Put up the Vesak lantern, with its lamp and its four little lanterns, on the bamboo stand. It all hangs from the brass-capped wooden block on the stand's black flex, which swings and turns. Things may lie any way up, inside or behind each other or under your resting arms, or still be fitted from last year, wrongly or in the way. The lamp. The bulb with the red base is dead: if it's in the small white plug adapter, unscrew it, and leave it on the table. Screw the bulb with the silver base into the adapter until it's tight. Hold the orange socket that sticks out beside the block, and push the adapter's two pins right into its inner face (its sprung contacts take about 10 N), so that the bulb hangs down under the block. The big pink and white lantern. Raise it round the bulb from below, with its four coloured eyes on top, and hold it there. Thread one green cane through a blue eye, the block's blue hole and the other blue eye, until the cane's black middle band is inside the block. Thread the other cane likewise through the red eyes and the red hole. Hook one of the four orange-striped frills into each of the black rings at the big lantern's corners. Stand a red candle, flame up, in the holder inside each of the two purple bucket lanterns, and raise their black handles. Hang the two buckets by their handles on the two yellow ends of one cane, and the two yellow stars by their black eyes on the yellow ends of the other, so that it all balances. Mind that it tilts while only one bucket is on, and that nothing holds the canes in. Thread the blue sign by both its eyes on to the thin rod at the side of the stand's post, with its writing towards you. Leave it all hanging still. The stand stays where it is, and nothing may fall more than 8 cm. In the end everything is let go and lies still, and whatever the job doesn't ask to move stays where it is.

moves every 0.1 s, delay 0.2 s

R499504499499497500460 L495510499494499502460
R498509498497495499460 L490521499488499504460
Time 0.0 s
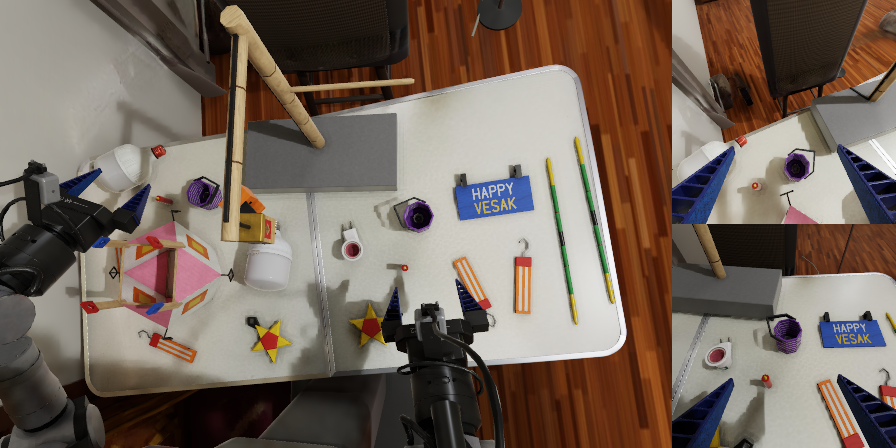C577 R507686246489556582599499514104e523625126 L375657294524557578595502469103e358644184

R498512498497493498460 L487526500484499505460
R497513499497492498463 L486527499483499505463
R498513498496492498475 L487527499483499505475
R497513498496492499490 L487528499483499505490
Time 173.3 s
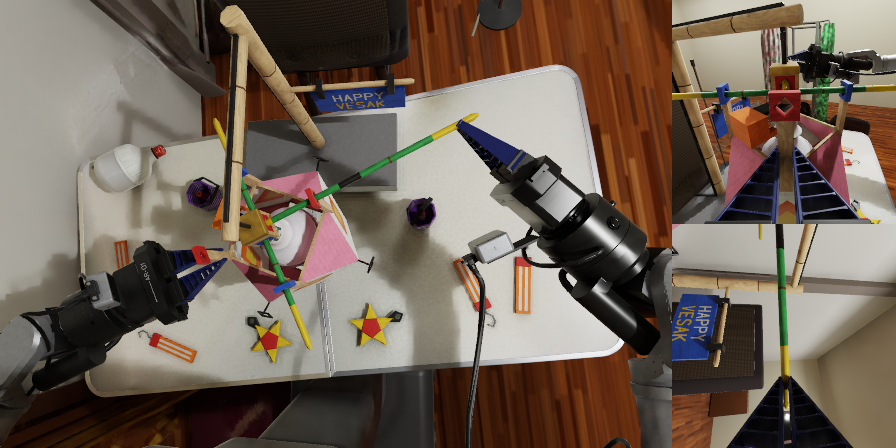C577 R515621295423485562506401484007e564622182 L435635258591500542542501409014e336621172

R496501497500501501508
R492503494
R485502491
R482500491
R482499491
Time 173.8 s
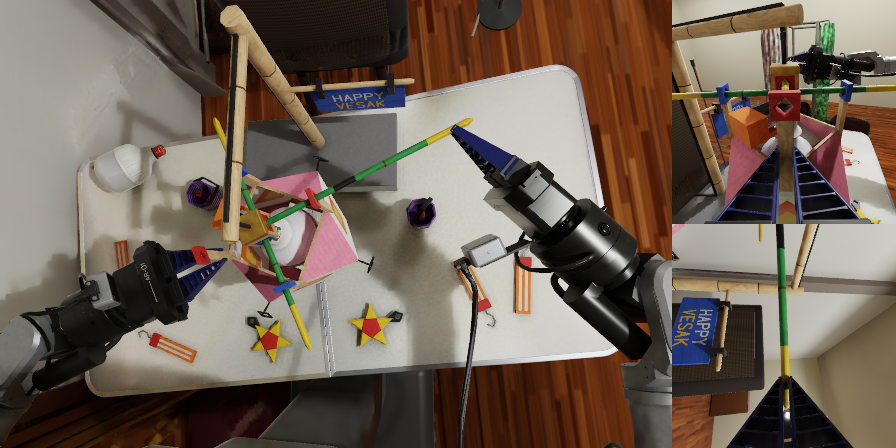C577 R511622293424485563506401484008e564623179 L435635258591500542542501409014e336621172

R484499491
R486500493
R488500494
R488501494
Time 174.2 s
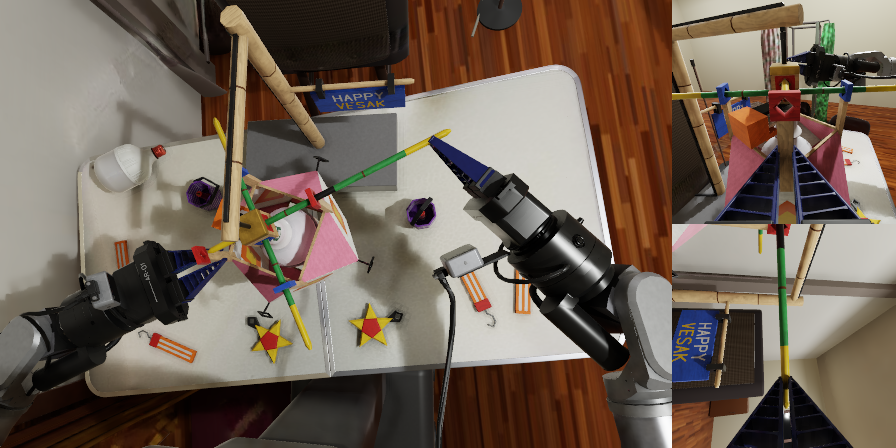C577 R505622290424485563506402484008e563624177 L435635258591500542542501409014e336621172

R487501493
R483500491
R479500489
R477500488
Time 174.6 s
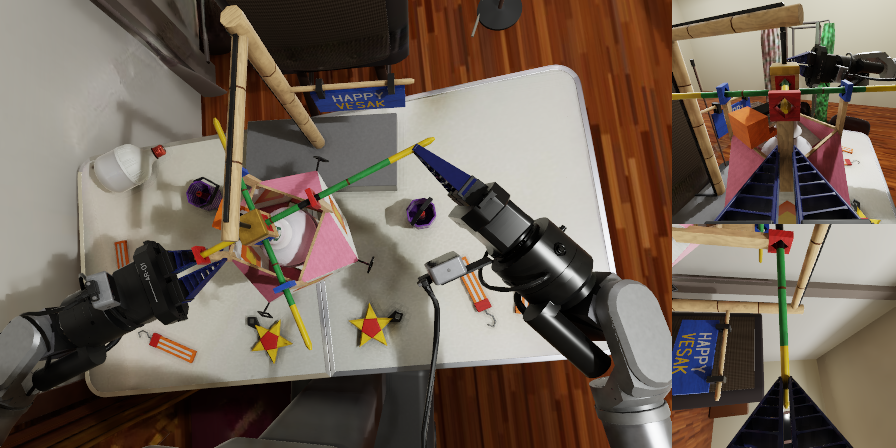C577 R500622288424485563506402484008e562625175 L435635258591500542542501409014e336621172

R477500488
R486500493
R488500493
R487500493
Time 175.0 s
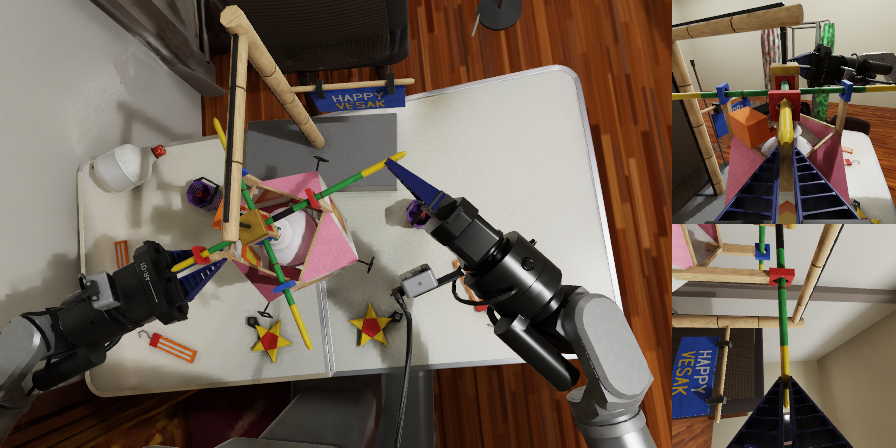C577 R492622284424485563506402484008e561626172 L435635258591500542542501409014e336621172

R486500492
R491500496
R493500496
R493500496
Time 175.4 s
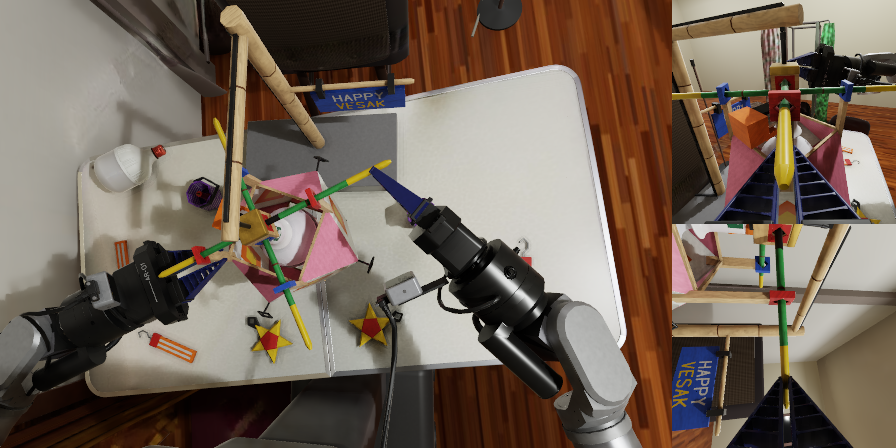C577 R488622282424485563506402484008e560627171 L435635258591500542542501409014e336621172

R493500496
R493500497
R493500497
R494500496
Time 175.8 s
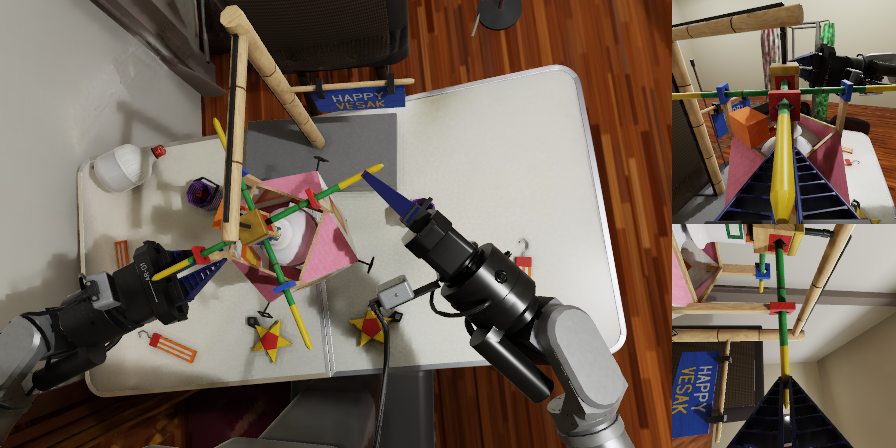C577 R486622281424485563506402484008e560627170 L435635258591500542542501409014e336621172

R494500497
R496500498
R498500499
hold
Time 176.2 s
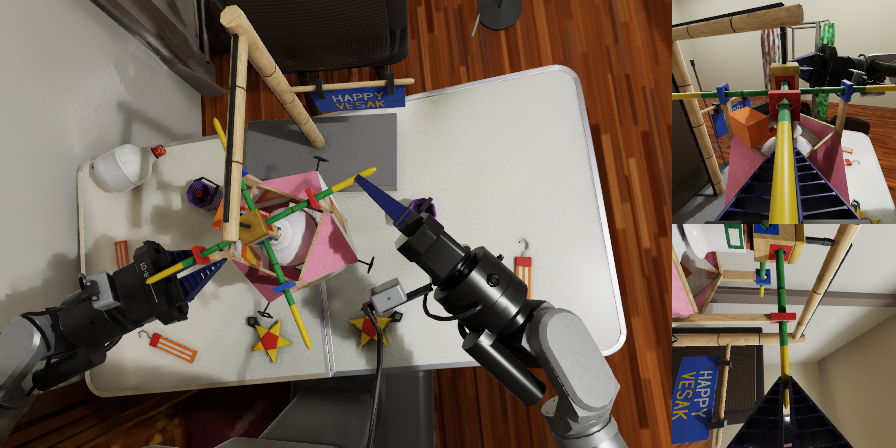C577 R484622280424485563506401484008e559628170 L435635258591500542542501409014e336621172

hold
L500502500
L500503500
L500503500
L500502500
R500499500499500500524 L500502500500500501524
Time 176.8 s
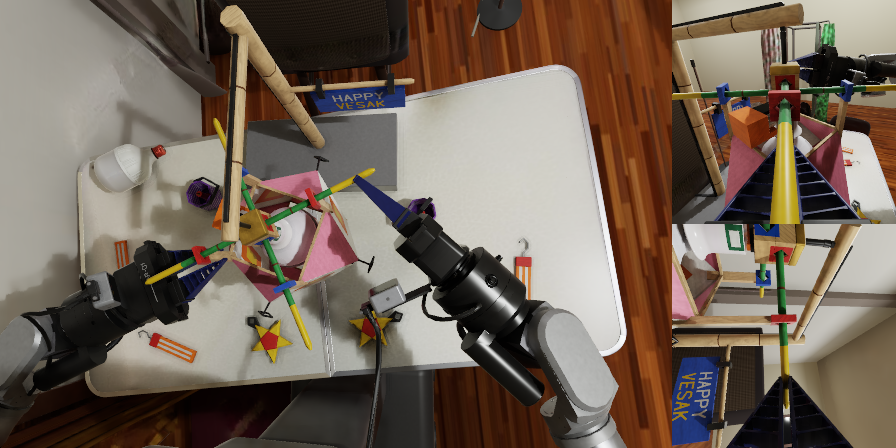C577 R484622280424485563506402484008e559628170 L435635258591500542542501409014e337621172

R500499500499500500524 L500502500500500501525
R500500500500500500515 L500501499500500500520
hold
hold
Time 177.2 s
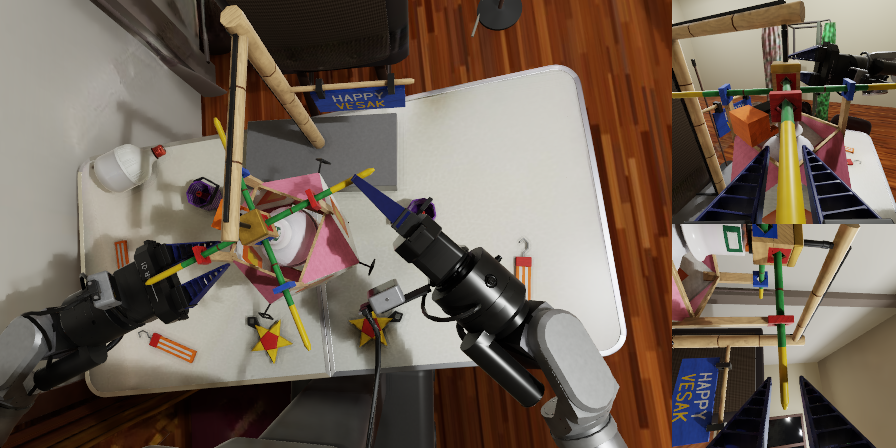C577 R483621280424485563506401484031e559628170 L435635258591500542542501409037e337621172

hold
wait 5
R511502491 L493503497
R522504483 L486505493
R526511479497500499537 L480506493
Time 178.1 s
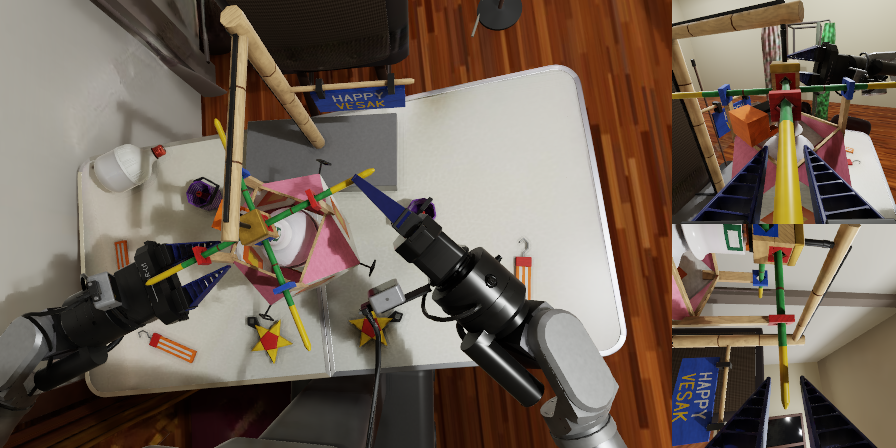C577 R485622278424485563506402484031e560626168 L434636257591500542542501409037e337621170

R524516478494499497537 L480506492
R516513485495499497524 L486505495
R507519487491498494505 L483504494500500501500
R503528485486496492500 L477504490
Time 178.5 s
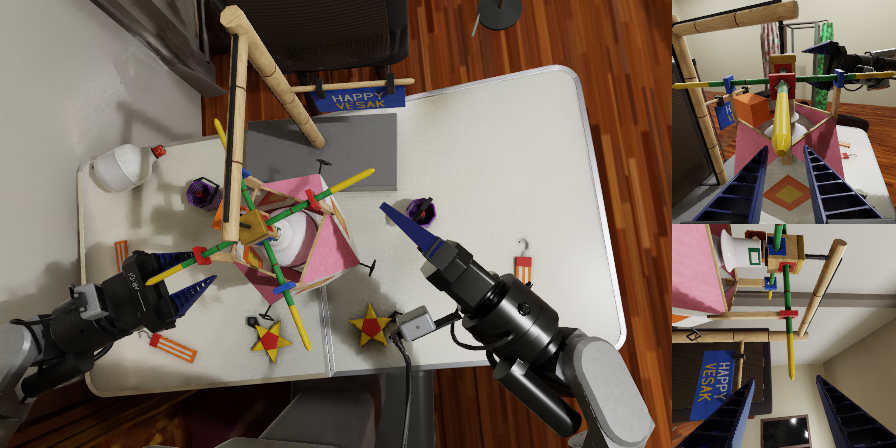C577 R493627270422490562504401489067e562619160 L427638254591500542542501409037e337620165

R500531482484494490500 L477514487499501505528
R500530483484494489500 L482522485498503509528
R500529483484493489500 L489527484498505512517
R501529483485494490500 L494529485498505513500
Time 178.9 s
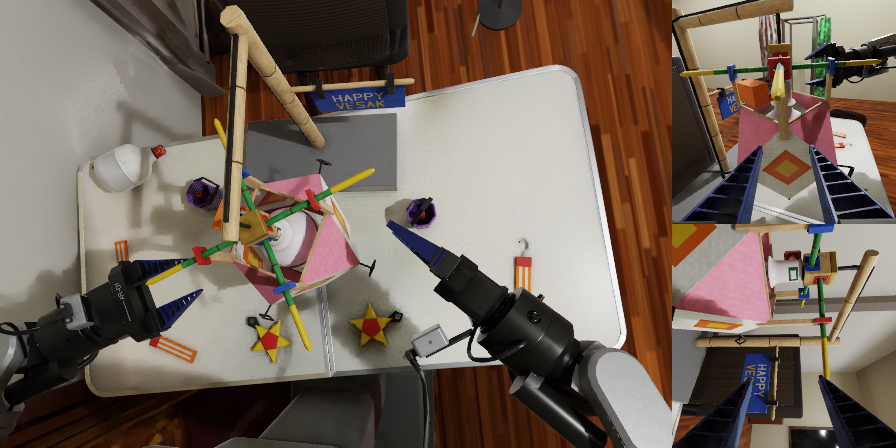C577 R494639264419514556491401511067e569606162 L420643248592506539539503408063e336616161

R502529483485494490500 L497530484497506513500e488478510
R502529482484494489500 L498530483497506513500e487477512
R505527483484494489500 L498530483497506513500
R507524483484494490500 L498530483497506513500
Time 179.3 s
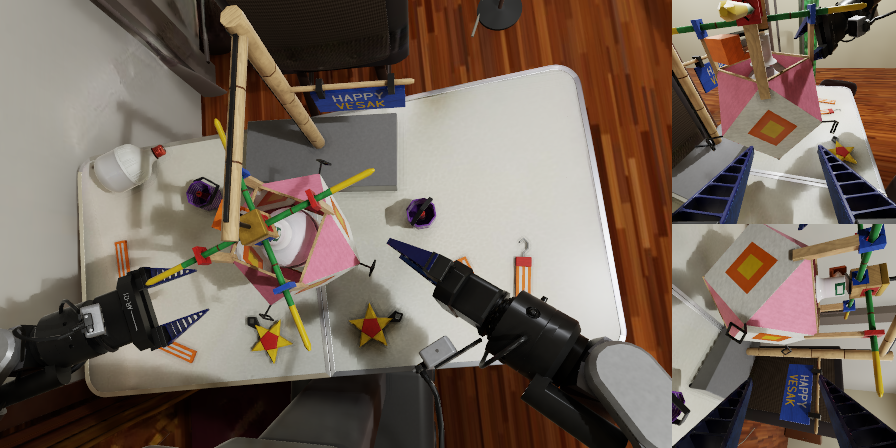C577 R495651258418537543475408531067e574590171 L417655242592524532531507405065e332608164

R511522484484494489500 L498529484497506513500
R514521484485494489500 L499528484498507513500
R515520484485495489500 L499528484498507513500
R516520485484496489500 L498529484497506513500
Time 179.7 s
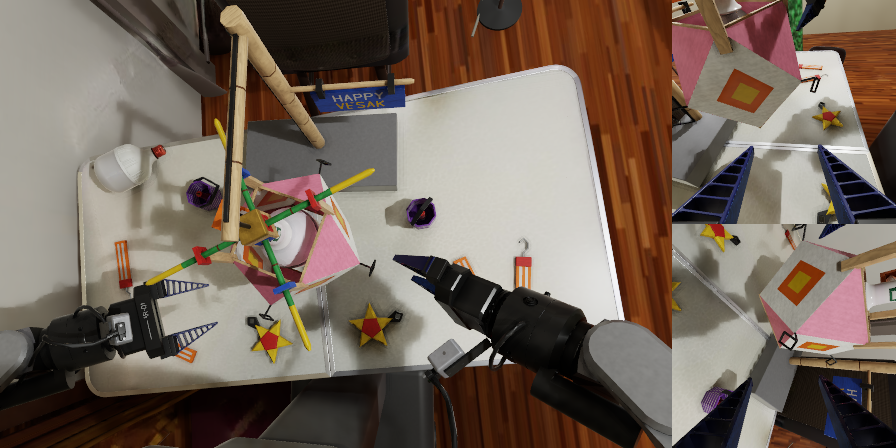C577 R499660250422557525459423548067e575577182 L416667236588542523521509403065e329601169

R513521485484498489500 L498528484497506513500
R511522485485499490500 L498528484498506513500
R503525483485501492500 L498527484498506513500
R498529483484503492500 L499527484498506512500
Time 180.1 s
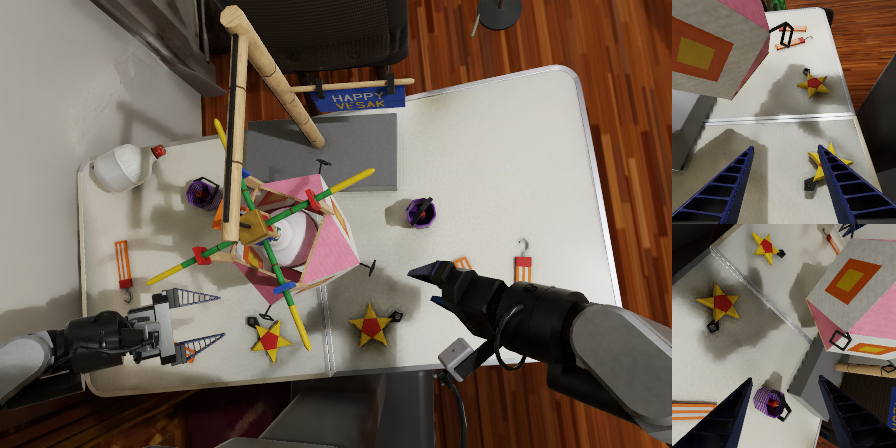C577 R504670243431572506447444563067e574576188 L415680229579559514511509401065e327597177

R495517489490502495500 L500516491499505507500
R491517492493503496500 L500513493499504506500e500499514
R487525488490505496500 L498517492499504508500e501502514
R483526484489504497500 L499517489499504508500
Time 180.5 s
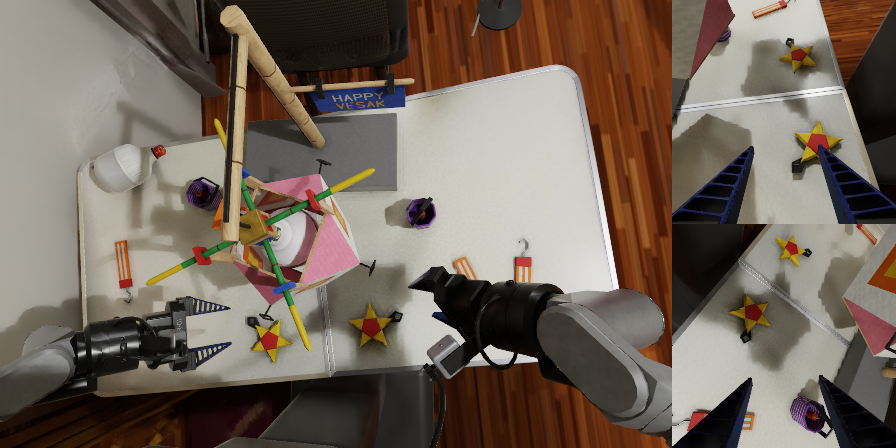C577 R504680238439579497446461574067e574585190 L414688225571570508504507400065e327596184

R485526487490505496500 L500517490498504508500
R484527488490506496500 L500517489498504508500
R482528486490505497500 L499517490499504508500
R489517492494503498500 L500510494499503505500
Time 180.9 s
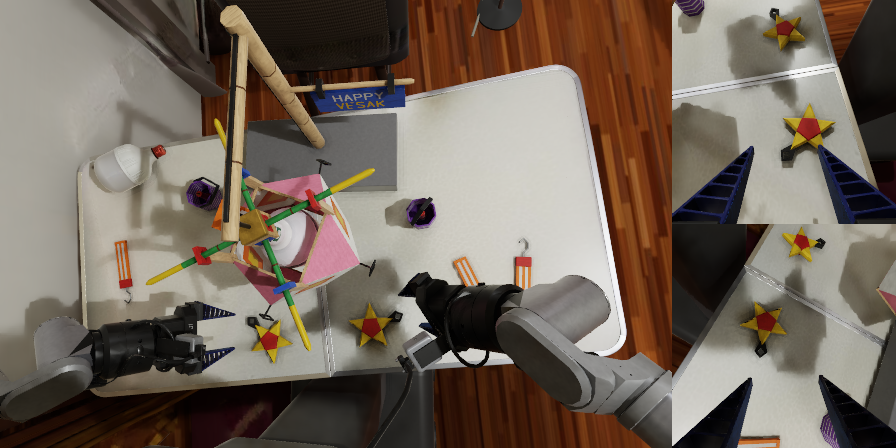C577 R497691232442581489450476583067e573596194 L413696220562578502497505400065e328600187

R490517492494503498500 L501510495499502504500
R488522492492505497500 L499513494499503506500
R485522489491505498500 L500514492499503506500
R489517493494503498500 L500511495500502505500
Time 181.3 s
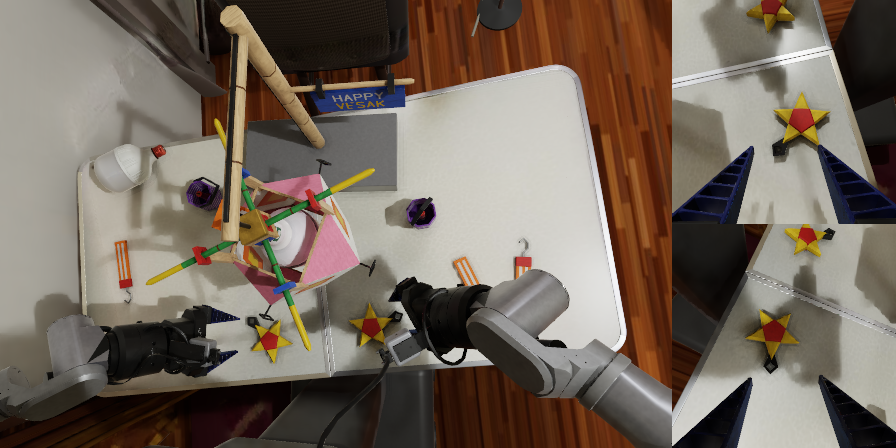C577 R492700228444581483455487588067e570605197 L412702217555584498492503400065e329605187

R493511496496502499500 L500507496499501503500
R494509496497502499500 L500505496499501502500
R495509496497502499500 L500506497500501503500
R495508496497502499500 L500506497500501503500
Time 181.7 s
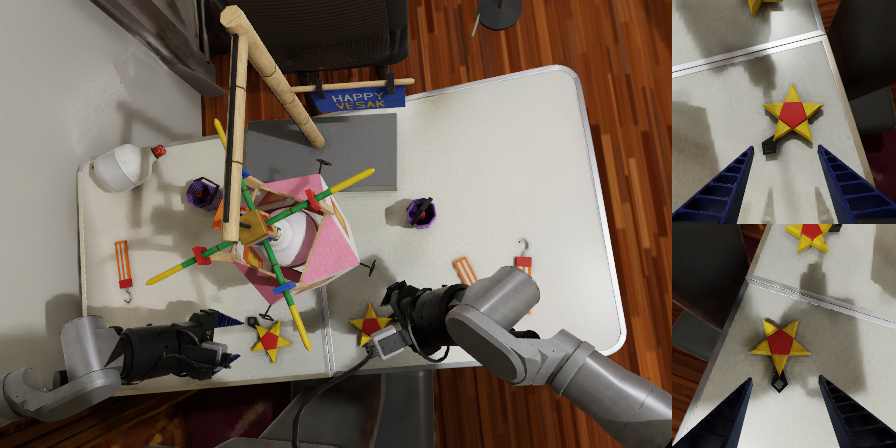C577 R488706226445581480458494591067e567612199 L412705215550586497490502401065e331609187

R496507498497502499500 L501504497499501502500
R496506498 L500503499
R497505498498501500500 L499503500500501501500
R497505498 L499504499
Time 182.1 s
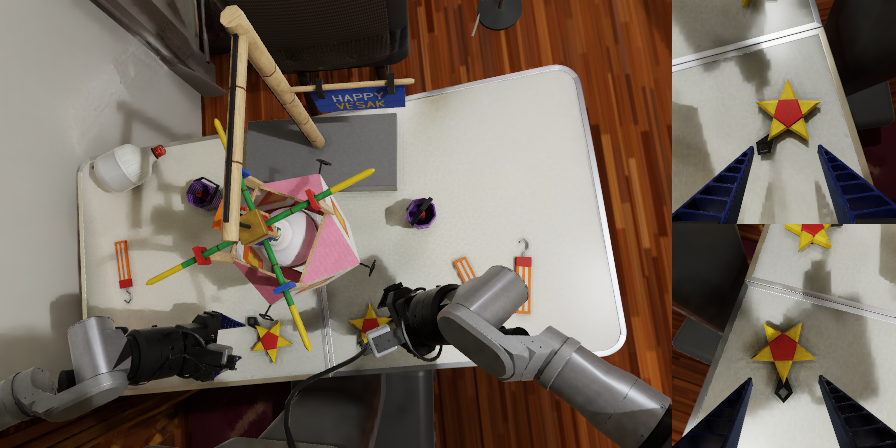C577 R486709224445581478460498591067e565615200 L412707214547588495489501401065e332612187

R497504498498502499500 L500504499500501502500
R497504498 L499503498
R498502499
hold
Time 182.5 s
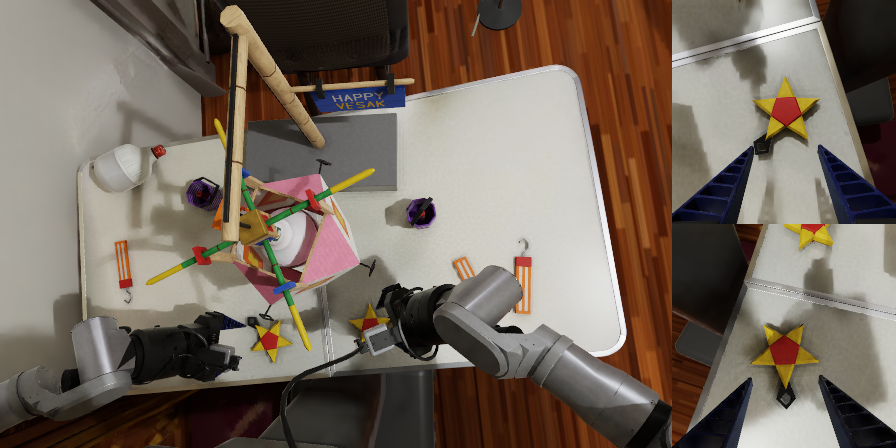C577 R485710224446581477461500592067e564617200 L412709213545589495487501401065e332613187

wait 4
R494510498 L505511500
R488519495 L511521499499500500500
R487521493 L513524498
R490518493 L510520500
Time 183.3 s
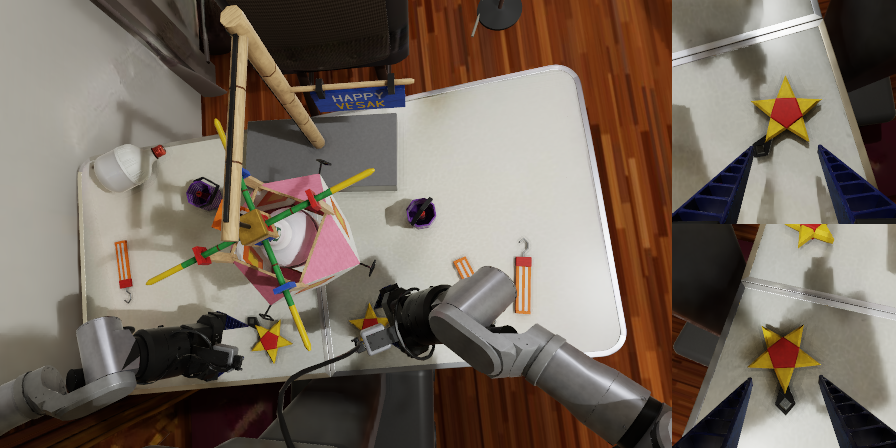C577 R483714223446581477461500592067e562619201 L414713213546589494487500401065e334616187

R494512495 L506513500
R494509496 L505510500
R494509497 L505510501
R494509496 L505510500
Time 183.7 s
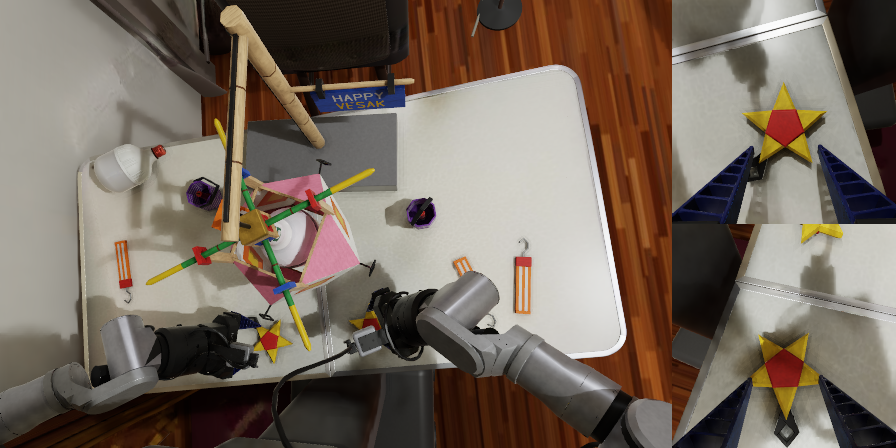C577 R479720222446581477461500592067e559624201 L417719212545589494487500401065e337623186

R497506497 L503506501
R498504497 L503505501
R498505498 L504505501
R497505497 L504505501
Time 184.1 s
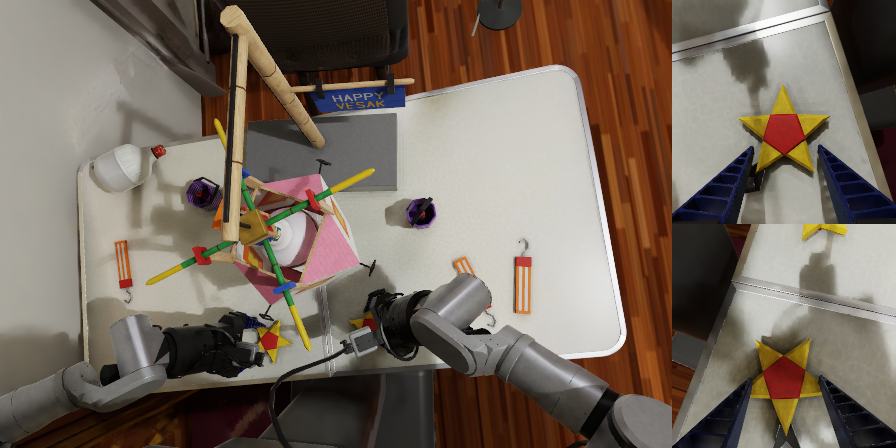C577 R478722221446581477461500592067e557627201 L418722212545589494487500401065e339626186

R497505497 L504505501
R497505497 L503505501
R497505497 L503505501
R499503498499500500494 L502503501500500500494
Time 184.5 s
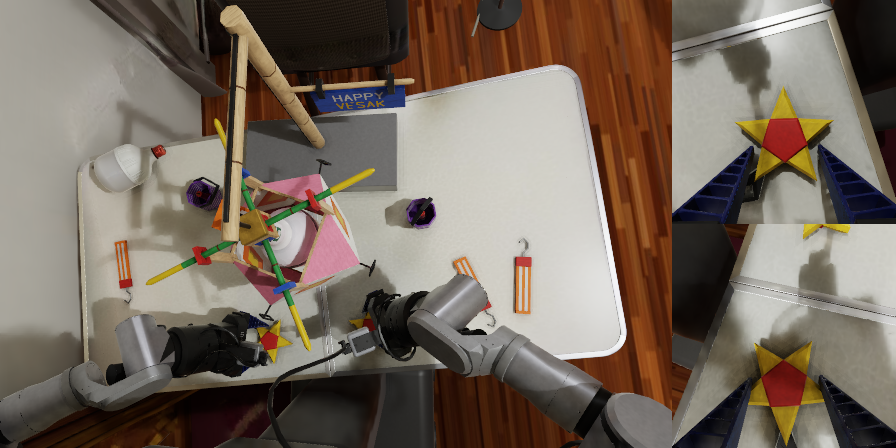C577 R476724220446581477461500592067e556628201 L419724212545589494487500401065e340627186

R500501499499500500494 L502501501500500500494
R500500499500500500488 L501500502500500500488
R500500500500500500488 L501500501500500500488
R500500500500500500488 L501500501500500500488
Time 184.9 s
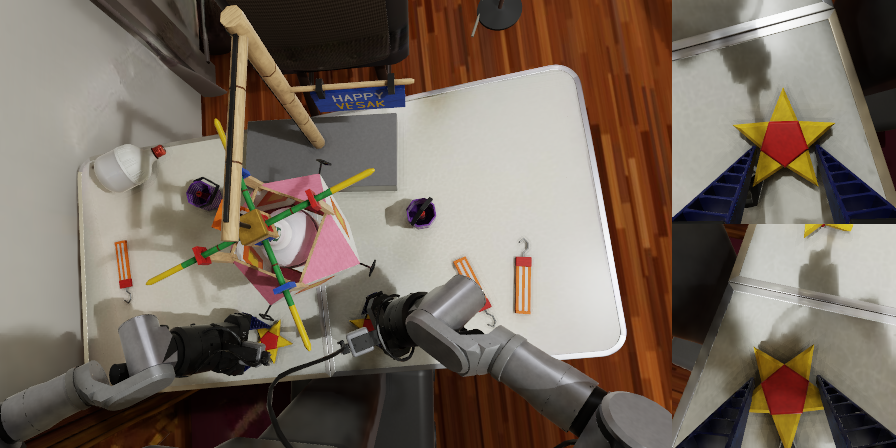C577 R476725220446581477462501592059e556629200 L419724212545589494487500401056e341628186

R500500499500500500488 L501500501500500500488
R500500499500500500488 L501500501500500500488
R500500499500500500488 L501500501500500500494
R500500499500500500494 L501500501500500500494
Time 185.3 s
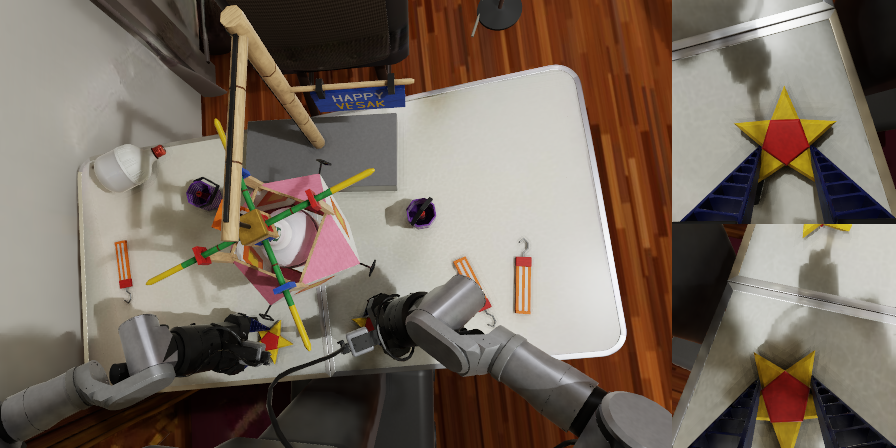C577 R476725220446581477462501592049e555629200 L419724212545589494487500401048e341628186

R500500499500500500494 L500500501500500500494
R500500499500500500494 L500500500500500500504
R500500499500500500504
hold
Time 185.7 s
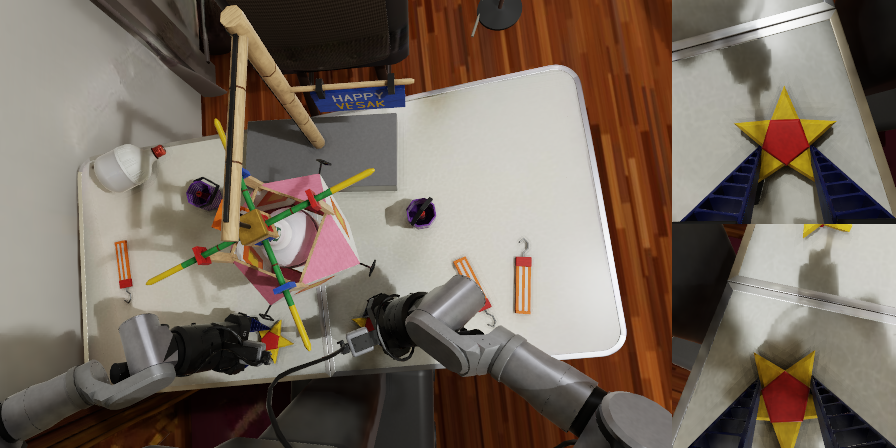C577 R476725220446581477462501592049e557627200 L420724212545589494487500401048e340628186

hold
R500485500 L500494500
R500470500 L500487500
R499463505500505505500 L499480501
R499464509499511510500 L500476501
R502473509499515512500 L501474506501502499500
R502479510499515512500 L501473510502504497500
